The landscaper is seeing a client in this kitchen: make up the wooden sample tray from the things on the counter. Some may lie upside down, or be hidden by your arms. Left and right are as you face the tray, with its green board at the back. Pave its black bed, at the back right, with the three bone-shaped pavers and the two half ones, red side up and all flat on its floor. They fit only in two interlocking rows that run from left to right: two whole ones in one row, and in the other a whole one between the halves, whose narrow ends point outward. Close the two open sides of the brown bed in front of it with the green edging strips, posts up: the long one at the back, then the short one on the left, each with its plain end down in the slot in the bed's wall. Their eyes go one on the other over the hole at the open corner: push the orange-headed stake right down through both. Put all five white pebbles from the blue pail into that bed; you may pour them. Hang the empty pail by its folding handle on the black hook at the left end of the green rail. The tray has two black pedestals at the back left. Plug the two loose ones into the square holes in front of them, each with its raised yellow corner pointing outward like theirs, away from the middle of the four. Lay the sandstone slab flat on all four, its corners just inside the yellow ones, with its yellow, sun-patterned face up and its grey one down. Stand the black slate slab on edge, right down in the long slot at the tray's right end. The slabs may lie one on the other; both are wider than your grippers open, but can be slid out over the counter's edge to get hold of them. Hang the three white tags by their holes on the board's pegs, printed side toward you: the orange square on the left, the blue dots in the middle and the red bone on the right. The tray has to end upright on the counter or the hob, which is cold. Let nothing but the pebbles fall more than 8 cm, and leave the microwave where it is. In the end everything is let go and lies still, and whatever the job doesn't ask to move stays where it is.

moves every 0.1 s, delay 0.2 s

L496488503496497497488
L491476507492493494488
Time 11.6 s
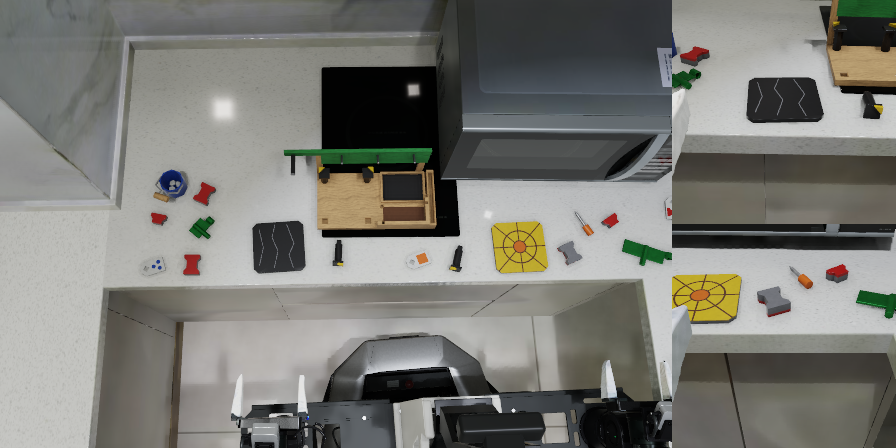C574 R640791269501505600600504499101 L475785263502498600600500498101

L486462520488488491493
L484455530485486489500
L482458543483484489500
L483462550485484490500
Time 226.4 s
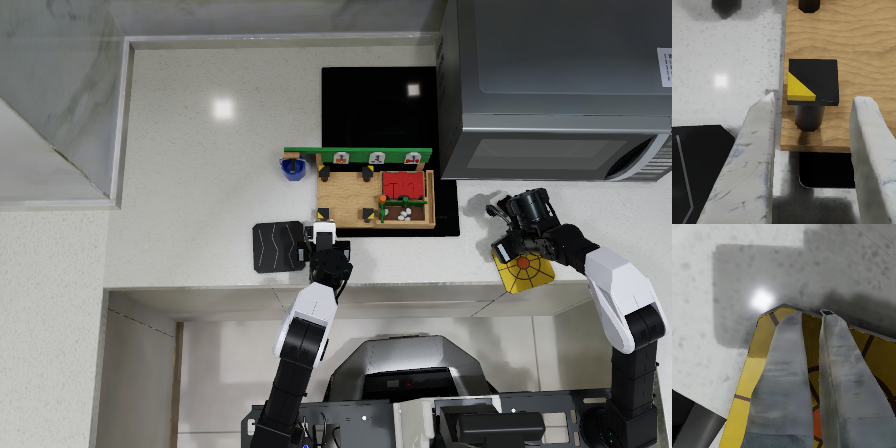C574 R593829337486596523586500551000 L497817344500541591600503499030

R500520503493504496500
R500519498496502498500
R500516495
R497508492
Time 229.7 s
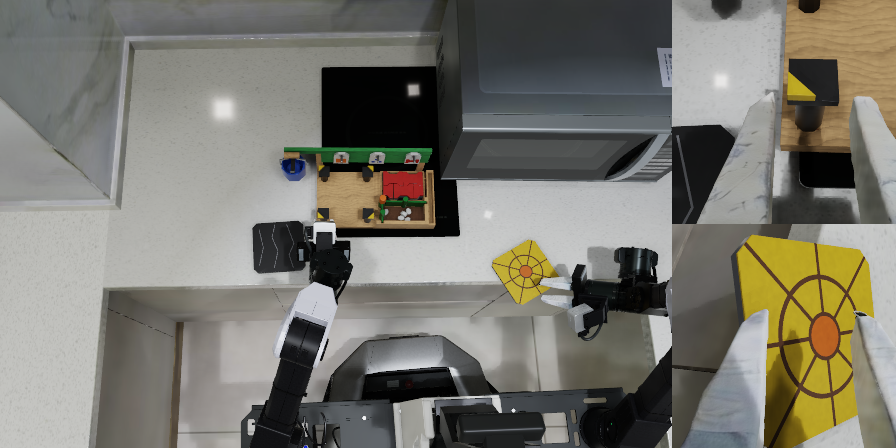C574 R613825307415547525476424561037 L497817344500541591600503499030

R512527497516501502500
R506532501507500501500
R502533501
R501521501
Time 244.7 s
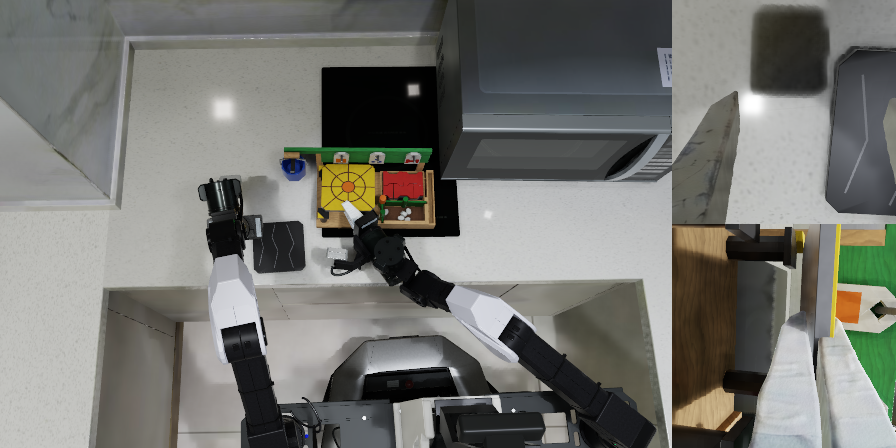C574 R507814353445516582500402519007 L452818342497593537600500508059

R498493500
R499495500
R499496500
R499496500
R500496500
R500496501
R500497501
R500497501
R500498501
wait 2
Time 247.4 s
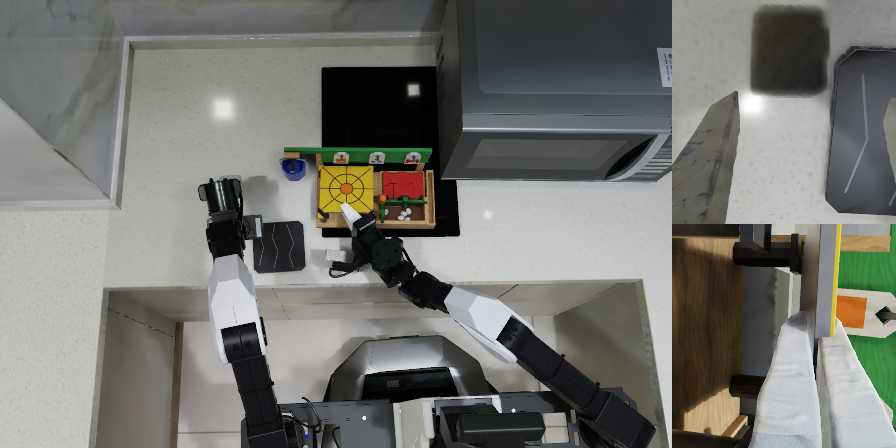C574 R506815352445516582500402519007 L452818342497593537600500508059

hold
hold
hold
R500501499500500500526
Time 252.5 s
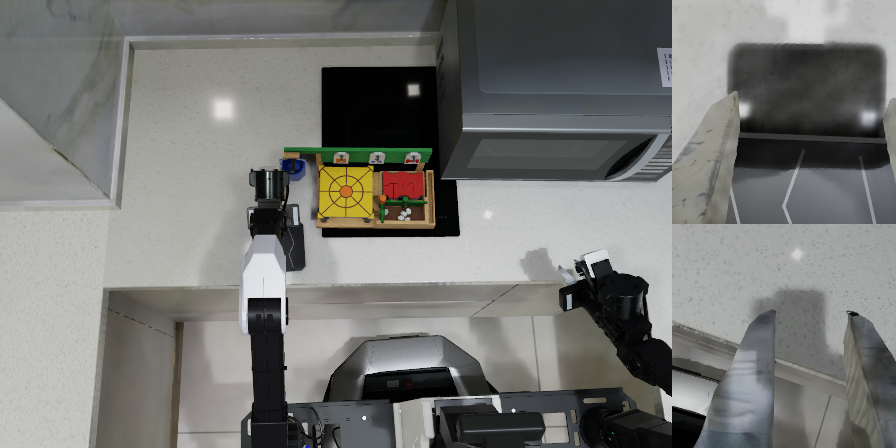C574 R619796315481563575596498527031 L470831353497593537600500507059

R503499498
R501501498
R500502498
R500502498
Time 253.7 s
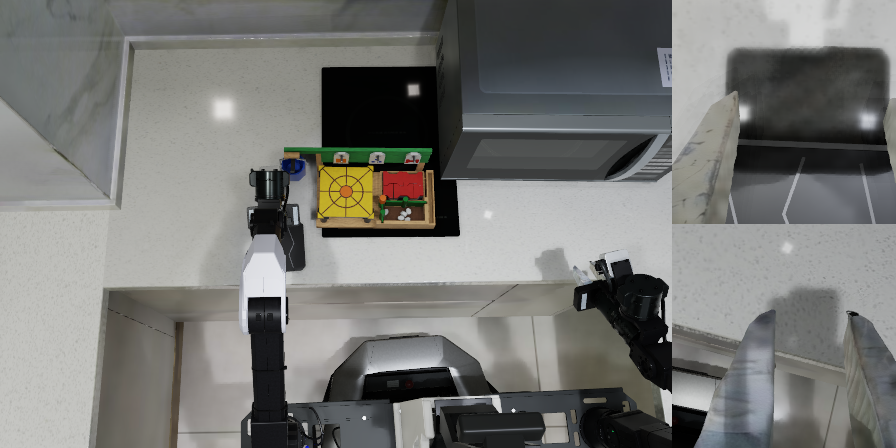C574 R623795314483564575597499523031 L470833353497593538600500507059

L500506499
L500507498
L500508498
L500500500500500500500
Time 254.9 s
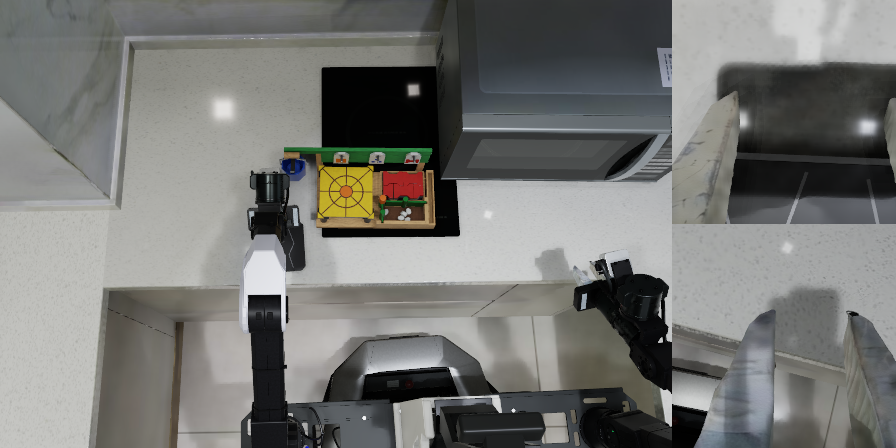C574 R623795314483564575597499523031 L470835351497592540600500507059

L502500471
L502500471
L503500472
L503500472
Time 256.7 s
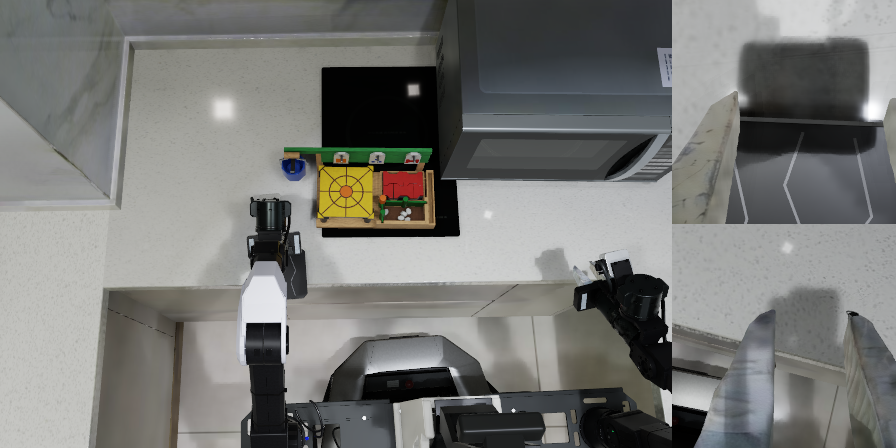C574 R623795314483564575597499523031 L471828334496594534600503504049

L514483470478529520500
L518485465476532522500
L520491464475534522500
L518494464474536521500
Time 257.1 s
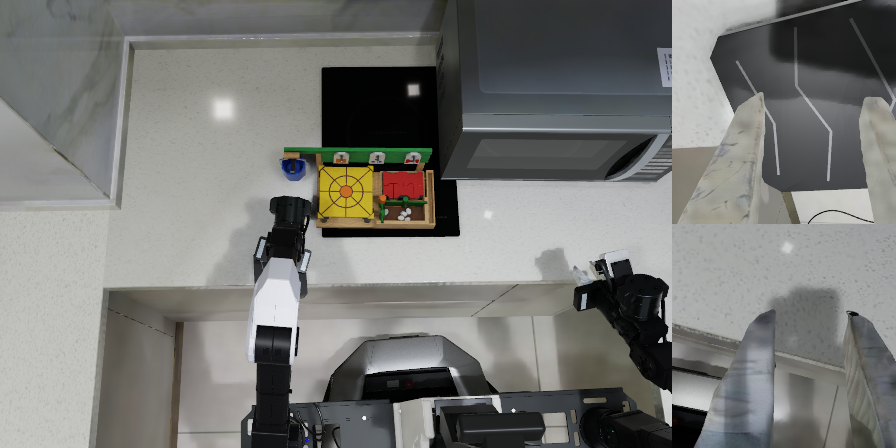C574 R623795314483564575597499523031 L475823322478597509590524463039

L515496466473536521500
L512496470473535522500
L511496474473535522500
L509498479473535522500
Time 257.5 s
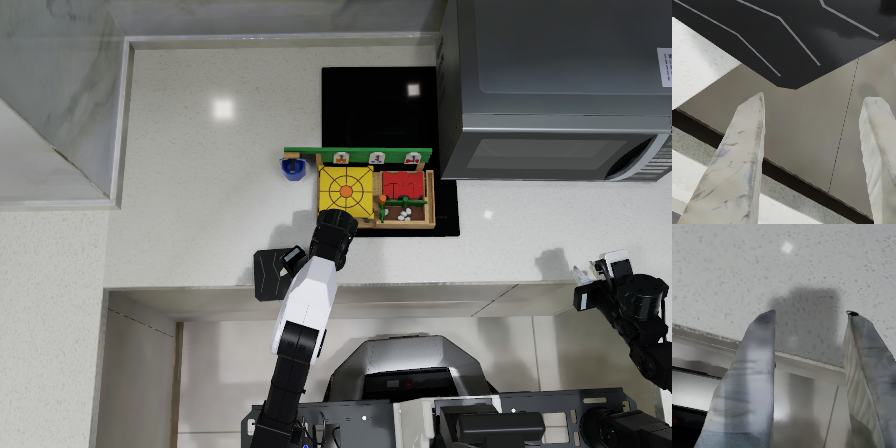C574 R623795314483564575597499523031 L480820308449586492550522416039

L509499482472535522500
L509502487471535523500
L508504489471534524500
L508508492470533524500
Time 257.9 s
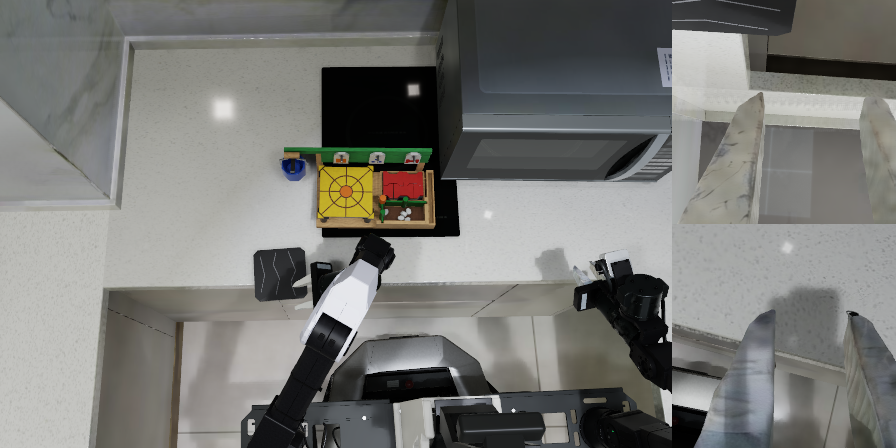C574 R623795314483564575597499523031 L483818302422563495499491400039

L508510495469532525500
L507515499469530526500
L506519500469529527500
L505522501468528528500
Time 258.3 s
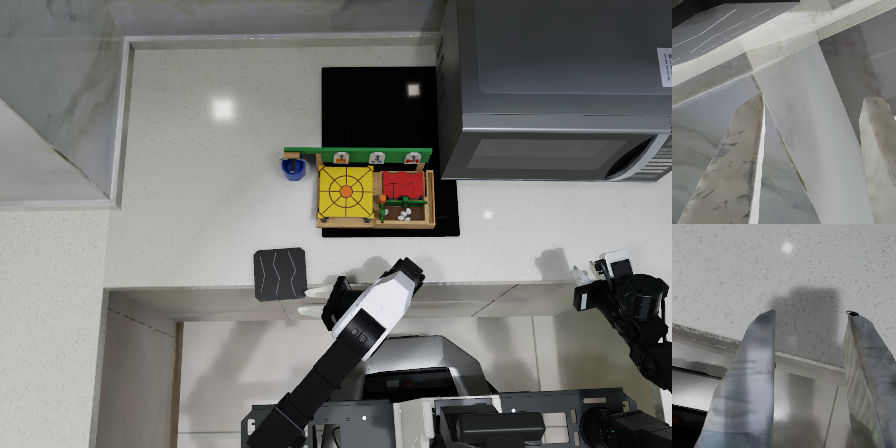C574 R623795314483564575597499523031 L486821301408539511469451419039

L505522502468527529500
L505523502471525529500
L504522501472524529500
L503519501477519524500
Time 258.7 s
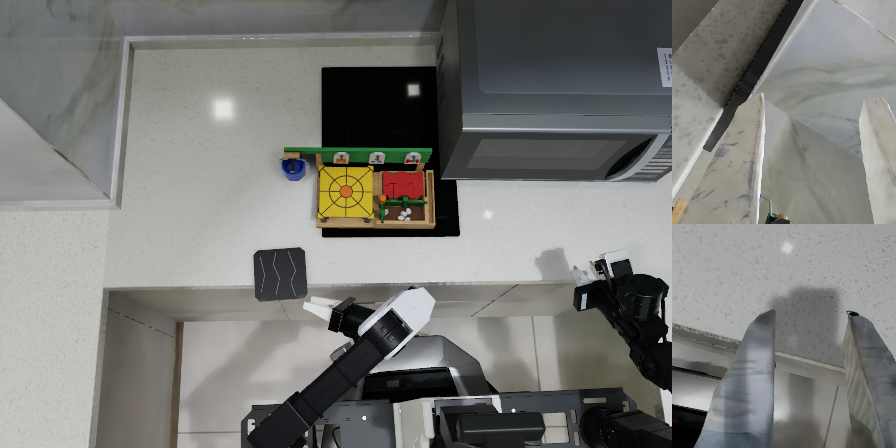C574 R623795314483564575597499523031 L488828302408513537473410465039

L502514500483514519500
L501508500491508510500
L500504499497503503500
hold
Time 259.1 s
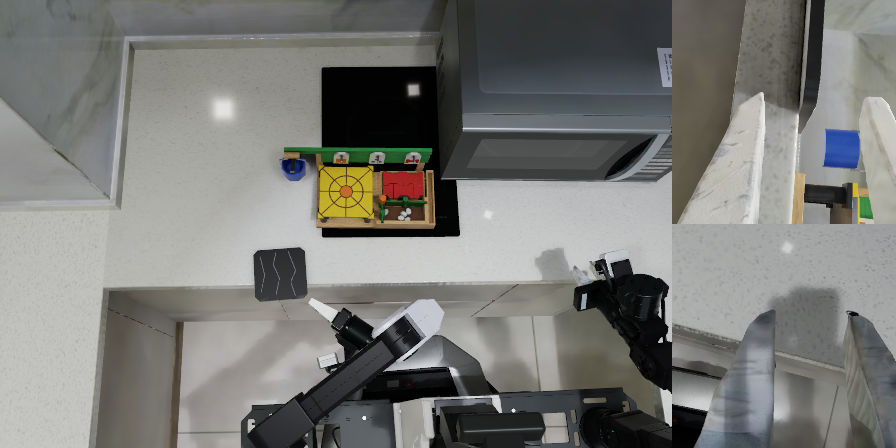C574 R623795314483564575597499523031 L489834303418501557499400500039

hold
hold
L494500504
L488499509
L483498511
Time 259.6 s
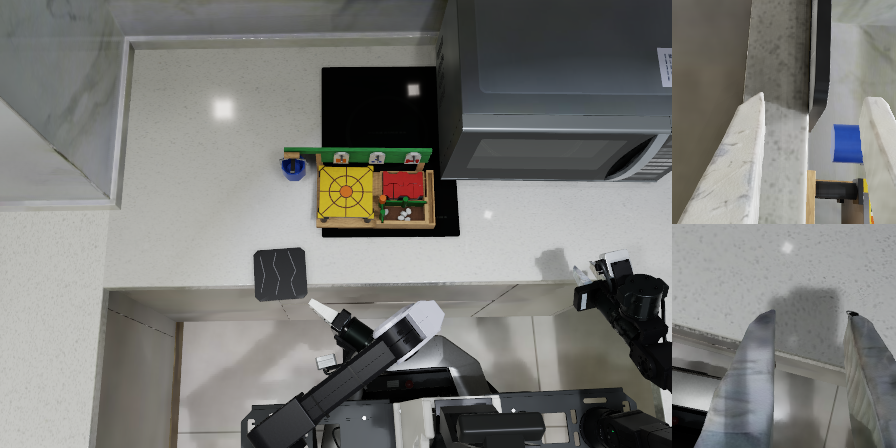C574 R623795314483564575597499523031 L489835304419501559499400501039

L481497512
L482497511
L483497511
L489498506
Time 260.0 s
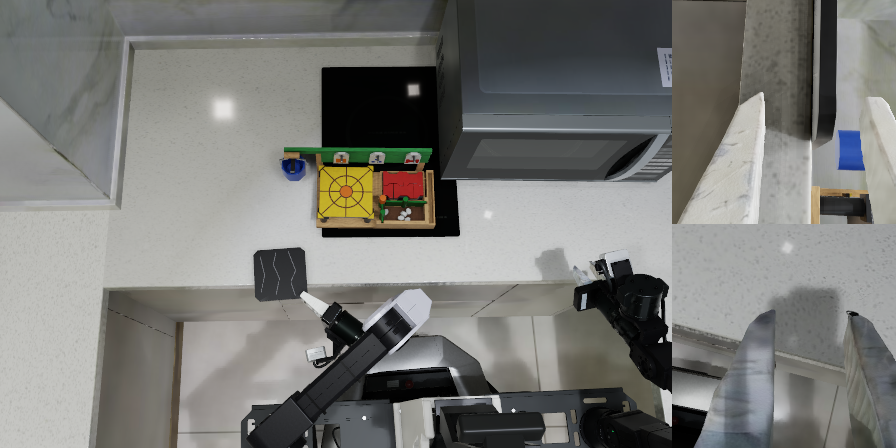C574 R623795314483564575597499523031 L483835308419501559500400502039

L495498502
hold
hold
L500499500501500500461
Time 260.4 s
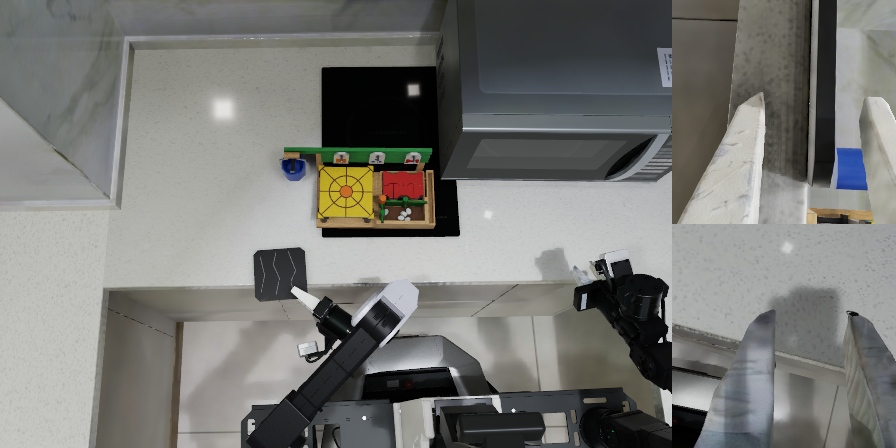C574 R623795314483564575597499523031 L480834310419501558499400501039

L500499500501500500461
L500500500500500500477
L500500501500500500494
L500500500500500500494
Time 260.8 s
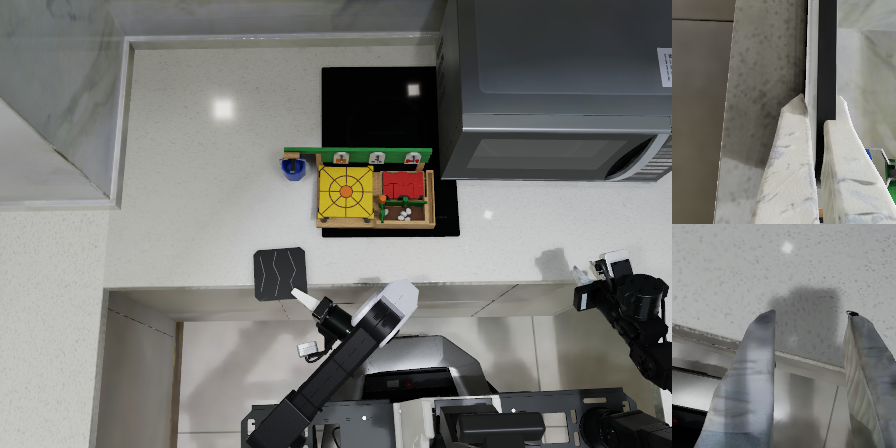C574 R623795314483564575597499523031 L480834309419501558499400501007

L500501500500500500494
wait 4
L501486500503499498494
L502473501505499495494
L509462502517497482494
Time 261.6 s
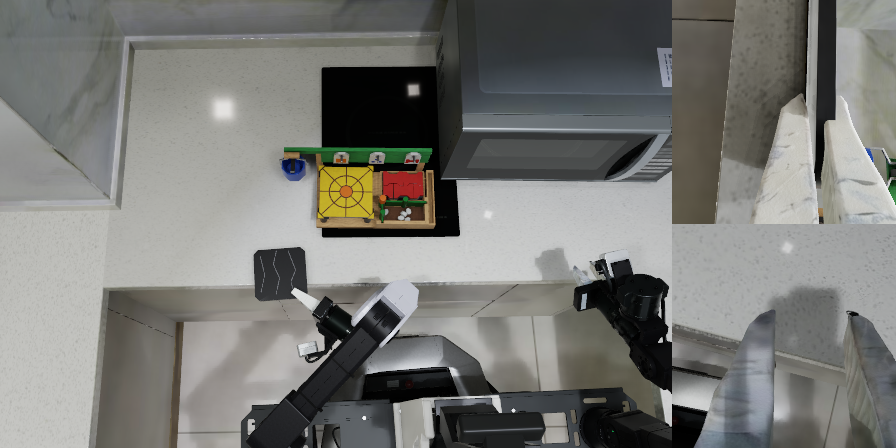C574 R623795314483564575597499523031 L480833309418501558498400499007

L514457503530495469494
L518458504535493464494
L521459505538492461494
L522461505538492460494
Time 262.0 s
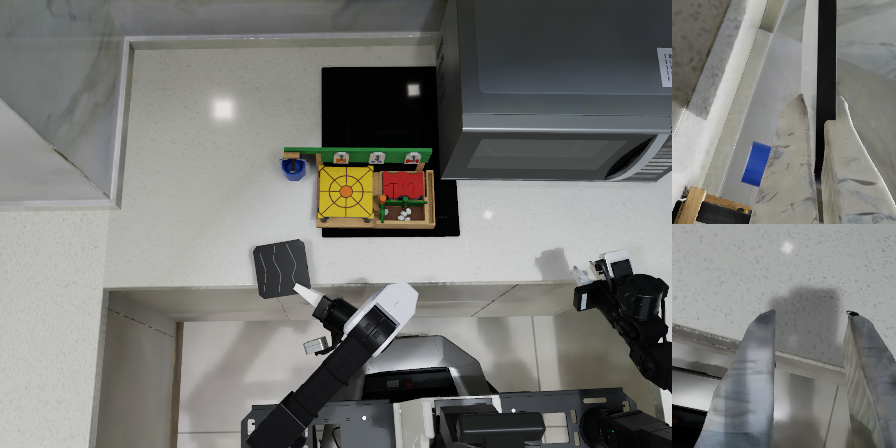C574 R623795314483564575597499523031 L484818310416509553466414462007

L522461506538491459494
L522463507537490459494
L523466507536489459494
L526470508535489459494
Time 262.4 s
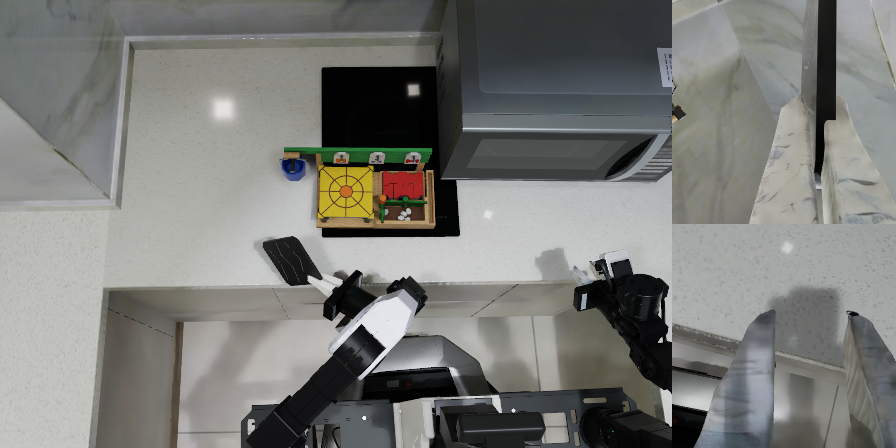C574 R623795314483564575597499523031 L491806312418525551443467425007

L528472509534489458494
L530475510533488457494
L532477512532487456494
L535481513530487456494
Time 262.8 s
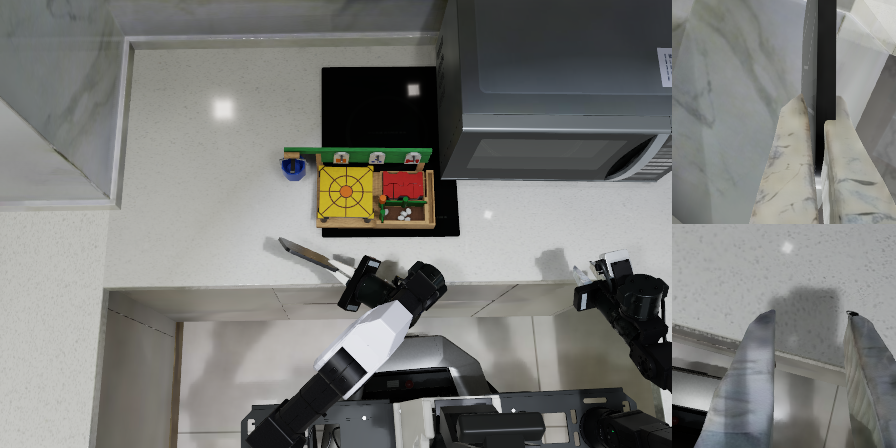C574 R623795314483564575597499523031 L502795316430545555467548419007

L537483514529486455494
L541485515526486454494
L543487517524487454494
L545491518523487453494
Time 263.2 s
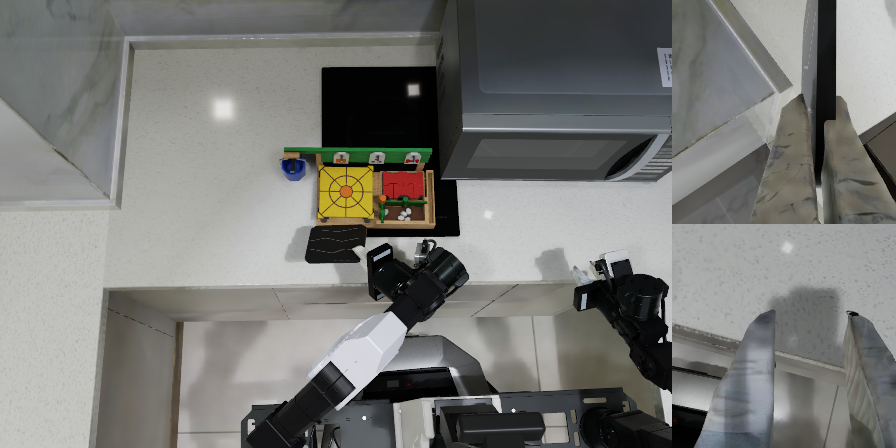C574 R623795314483564575597499523031 L516790322450558564527581448007

L546494519521487452494
L546497519518489452494
L546499519516489451494
L546504525512491454494
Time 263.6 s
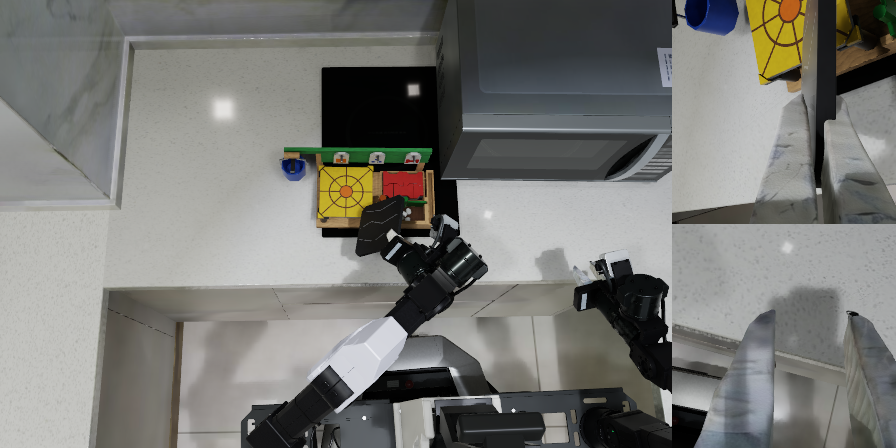C574 R623795314483564575597499523031 L535787331477560577583553484007

L548508531510493457494
L538519537505496476494
L527527540501499493494
L513525529
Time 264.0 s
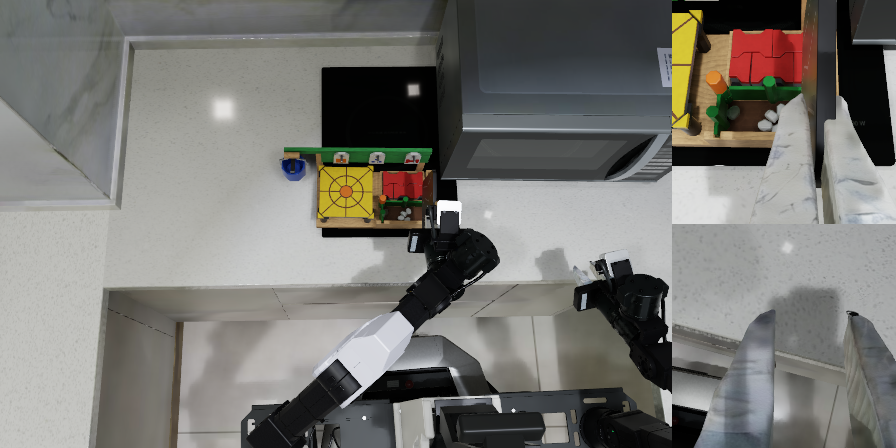C574 R623795314483564575597499523031 L553789342502553585600501498007

L502521515
L498514506
L497511504
L498507502
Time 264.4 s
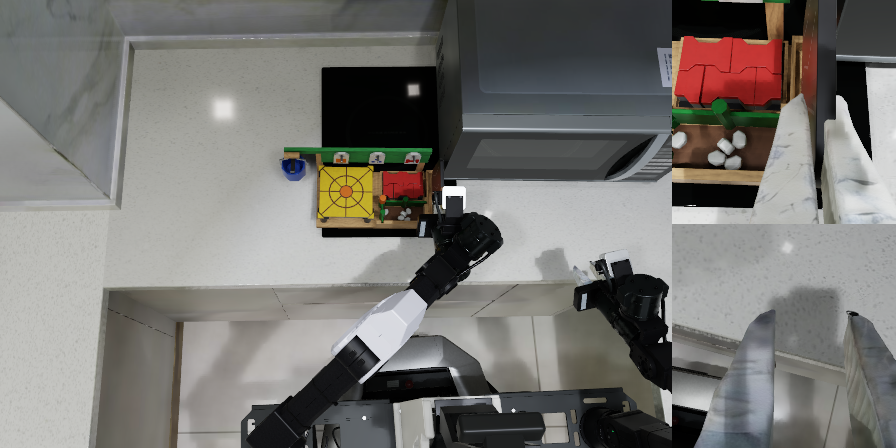C574 R623795314483564575597499523031 L556798350501553585600500499007

L498504501
hold
hold
hold
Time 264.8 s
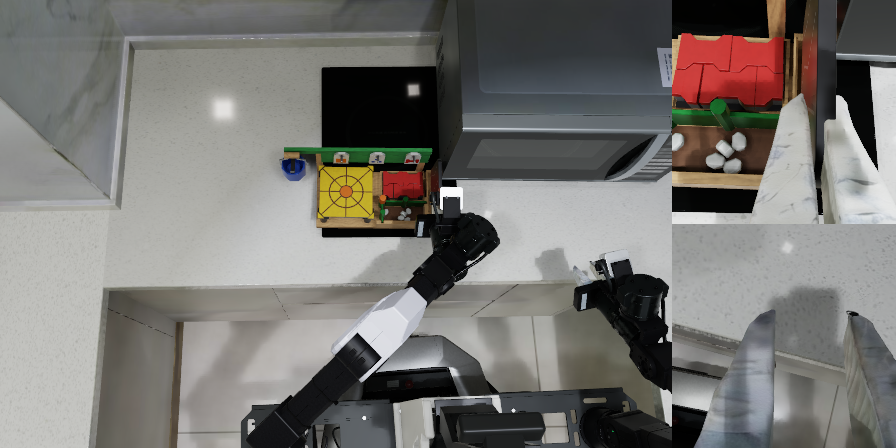C574 R623795314483564575597499523031 L556801350501553585600500499007

L499502502
L499505502
L499505501501499501494
L500506501
L500508500
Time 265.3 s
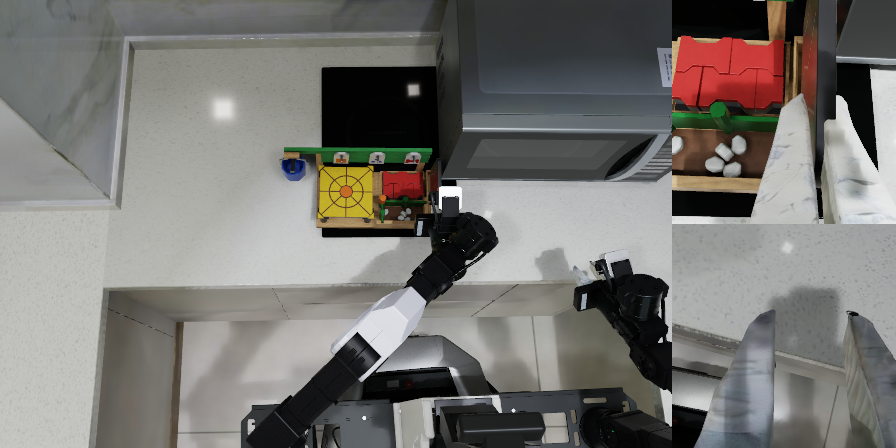C574 R623795314483564575597499523031 L555801351502552585600499499007

L500507500
L500507499
L500507500
L500507500
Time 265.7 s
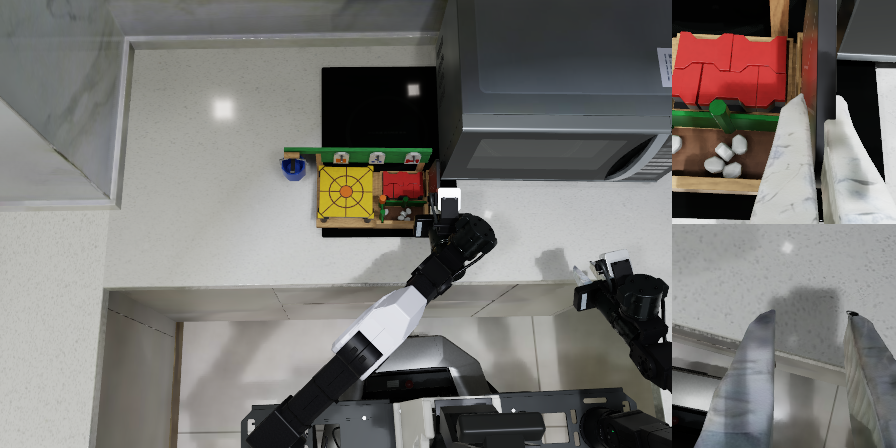C574 R623795314483564575597499523031 L555804351501552585600500499007

L500505497
L500505495
L499504493
L498501492
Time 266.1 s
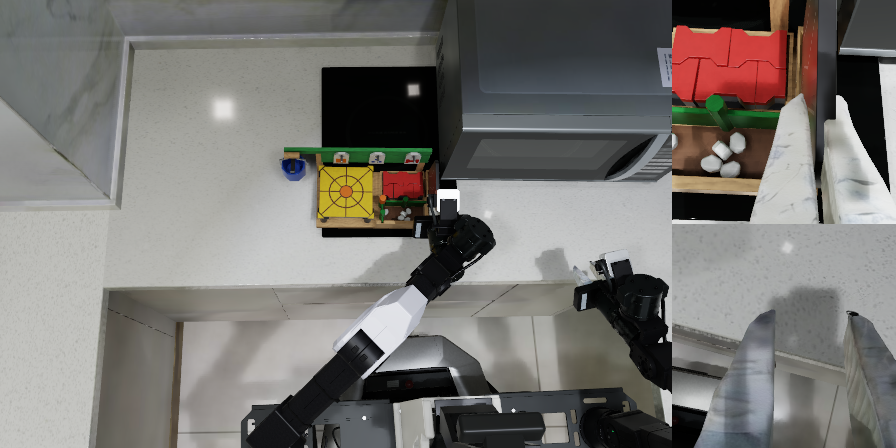C574 R623795314483564575597499523031 L555806351501552585600500499007

L499499495
L499499496
L499499496
L499499496
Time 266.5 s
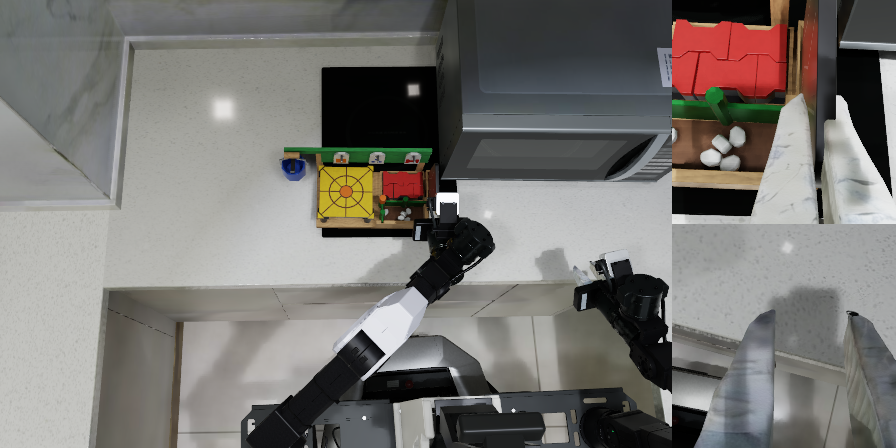C574 R623795314483564575597499523031 L555806350501551586600499499007

L499499496
L499499496
L499500497
L499500498
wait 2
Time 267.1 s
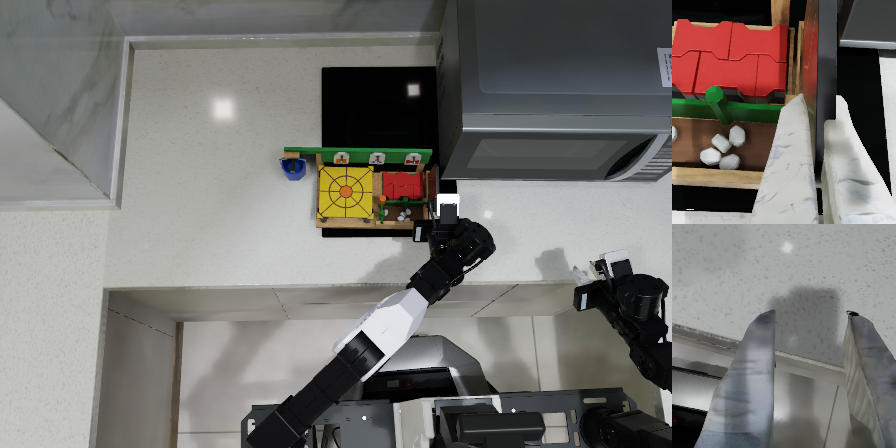C574 R623795314483564575597499523031 L555806350501551586600499499007

L499500501497500500517
L500500503495500500517
L501500506495501500512
L503500509495501499500
L500497499497500500500
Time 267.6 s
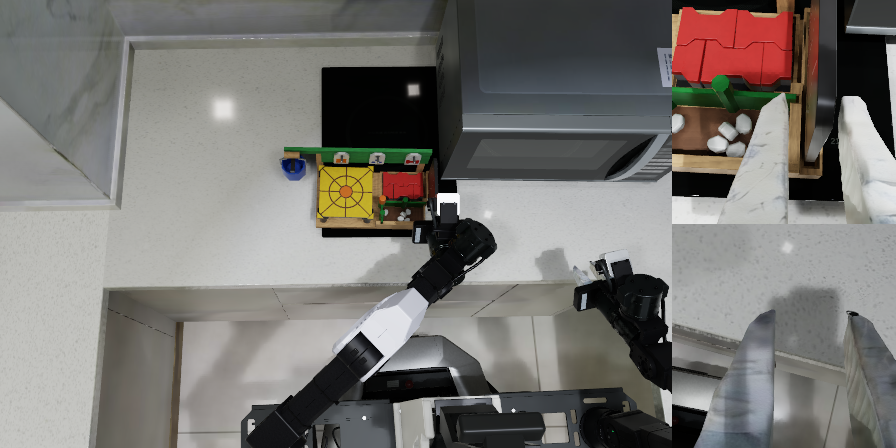C574 R623795314483564575597499523031 L556805349501555583600500499022

L499492489
L499485480
L502477476
L502477478
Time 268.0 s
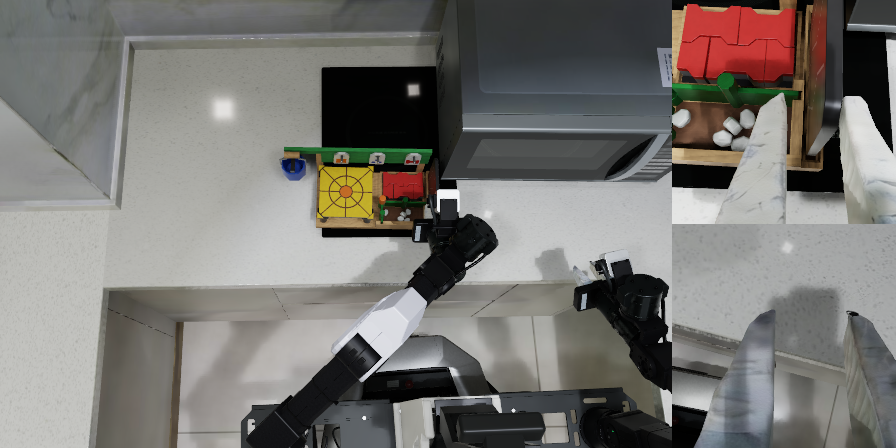C574 R623795314483564575597499523031 L554802346500558581600501500022

L502481480
L501490489
L502498497
L501503502
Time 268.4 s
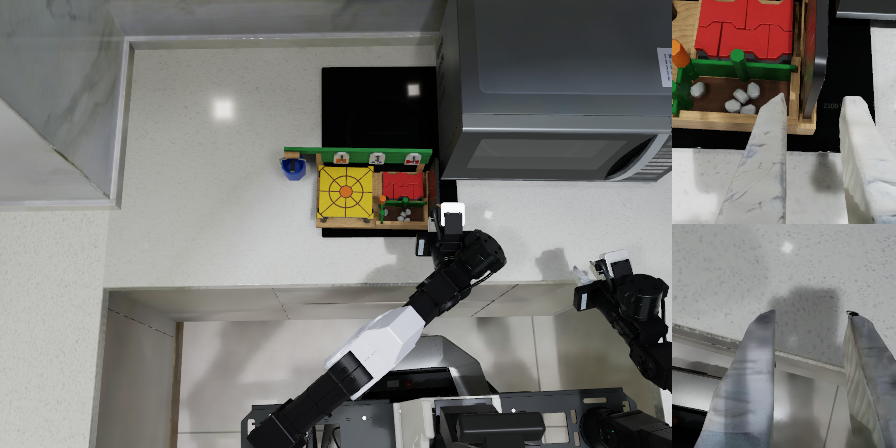C574 R623795314483564575597499523031 L555794338501558582600500499022

L500504502
L501504502
L501504502
L501502502
L501502502
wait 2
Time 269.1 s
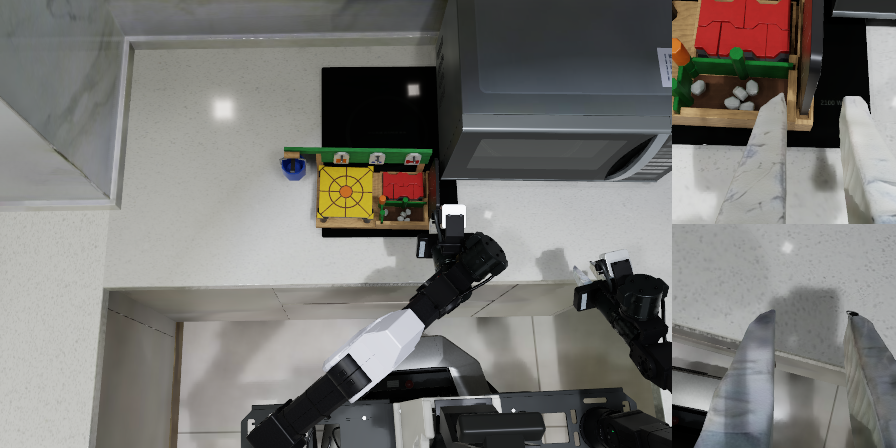C574 R623795314483564575597499523031 L555794337501558582600500499022

hold
hold
hold
R500500500500500500539 L488500496498500500540
R500500500500500500539 L476500492496500501540
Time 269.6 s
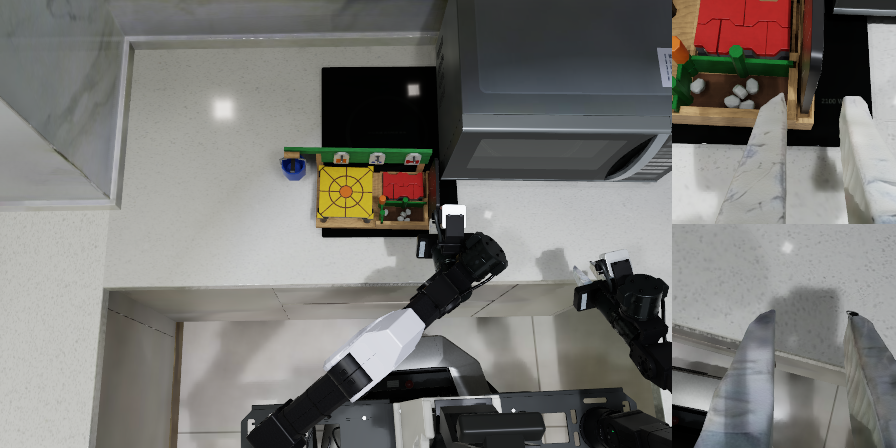C574 R623795314483564575597499523031 L555794338501558581600501499022

R500500500500500500524 L457498487494499502532
R500500500500500500506 L446495485494500502513
L440496483495500502500
L438498481495500501500
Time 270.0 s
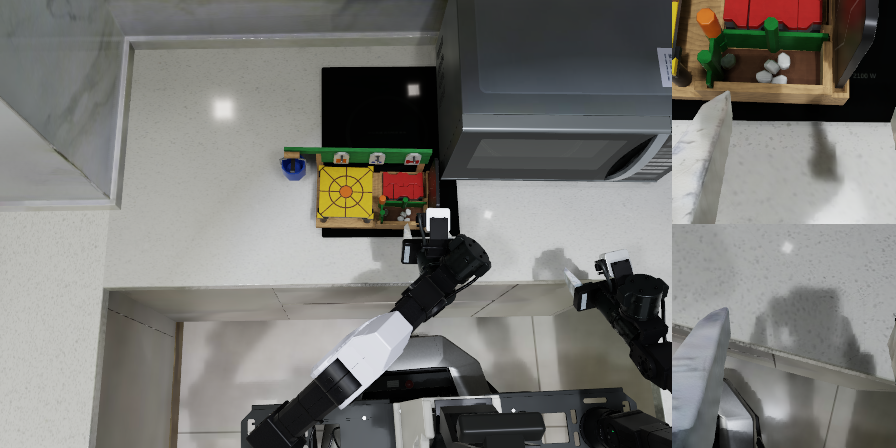C574 R623795314483564575597499523069 L542796333501565576600502497069

L437499480495501500500
L436498481496501500500
L436498481498500499500
L437498481499500499500
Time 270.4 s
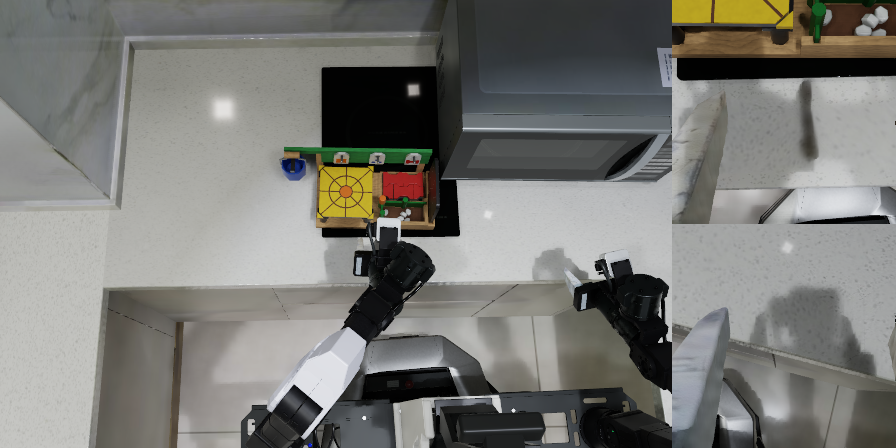C574 R623795314483564575597499523069 L520796325503570571600502494069

L437499480500501499500
L437499480501501498500
L435499480502500498500
L436499481503499499500
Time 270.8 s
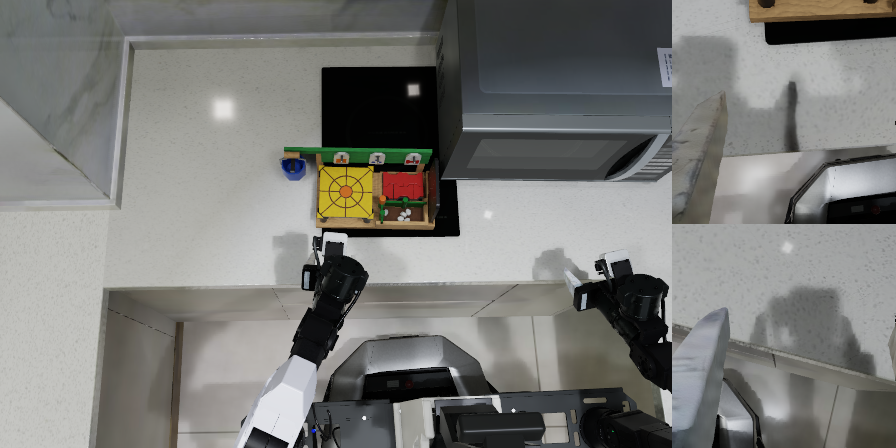C574 R623795314483564575597499523069 L497796317508571570599500489069

L437499481504498499500
L439499481505499499500
L449499484505498499500
L458500487504497500500
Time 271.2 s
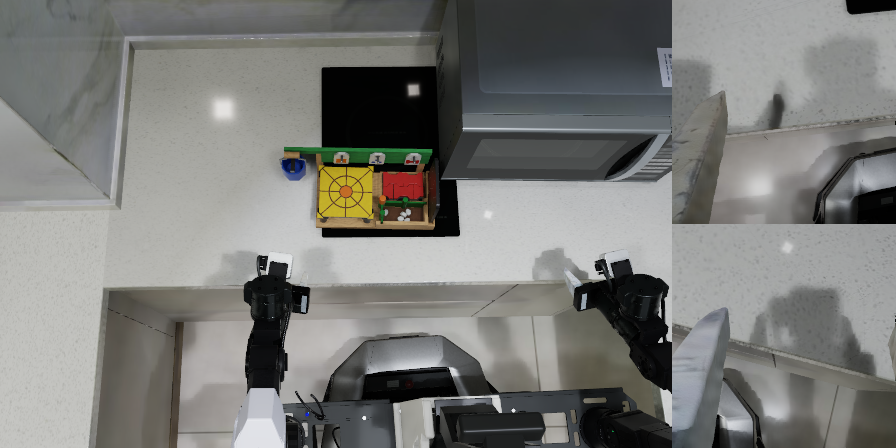C574 R623795314483564575597499523069 L474795310512567573599499484069

L477500493502498500500
L490500497
hold
hold
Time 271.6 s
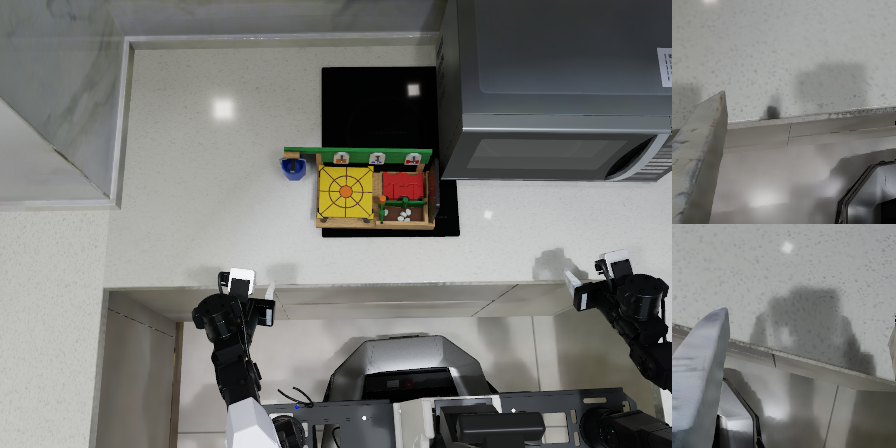C574 R623795314483564575597499523069 L464795306510564576599500487069

hold
hold
hold
hold
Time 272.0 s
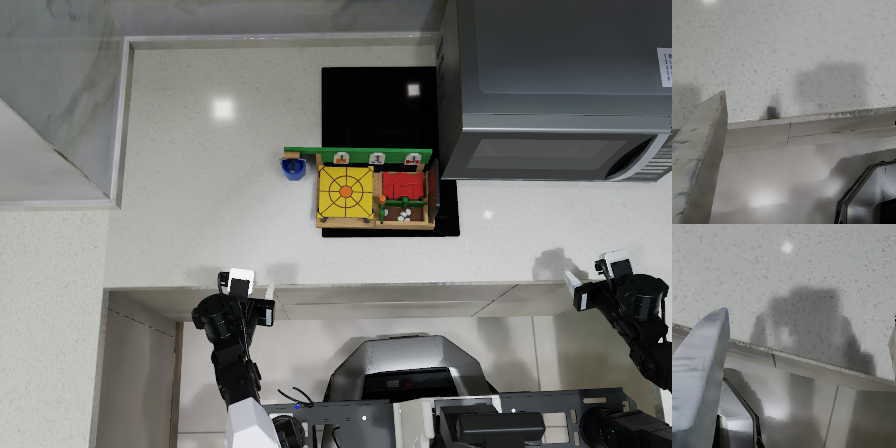C574 R623795314483564575597499523069 L464795306510564576599500487069

hold
hold
hold
hold
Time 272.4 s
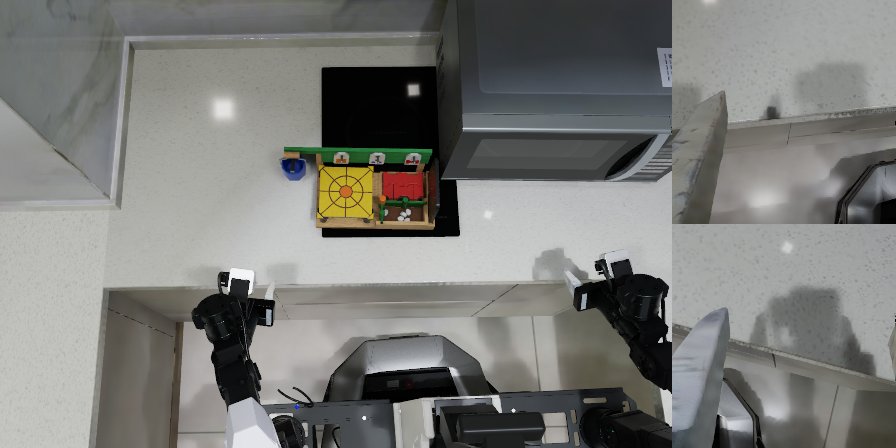C574 R623795314483564575597499523069 L464795306510564576599500487069

hold
hold
hold
hold
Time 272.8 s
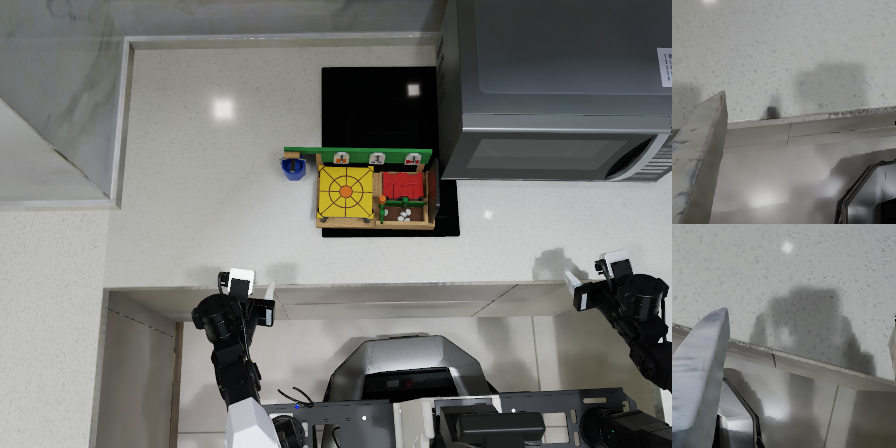C574 R623795314483564575597499523069 L464795306510564576599500487069

done
